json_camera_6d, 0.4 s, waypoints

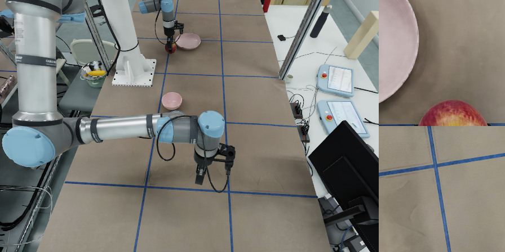R 45 182 837, -6 62 78, -21 76 -62, 87. L -132 -566 1533, 1 57 82, -6 82 -57, 78. Camera 1004, 0 -56 -83
{"right": {"position": [0.045, 0.182, 0.837], "rotation": [0.976, 0.201, -0.083, -0.208, 0.755, -0.622], "gripper": 0.087}, "left": {"position": [-0.132, -0.566, 1.533], "rotation": [0.998, 0.041, -0.041, -0.057, 0.822, -0.567], "gripper": 0.078}}

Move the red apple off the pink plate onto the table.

{"right": {"position": [0.045, 0.182, 0.837], "rotation": [0.976, 0.201, -0.083, -0.208, 0.755, -0.622], "gripper": 0.088}, "left": {"position": [-0.132, -0.558, 1.545], "rotation": [0.998, 0.041, -0.041, -0.057, 0.822, -0.566], "gripper": 0.043}}
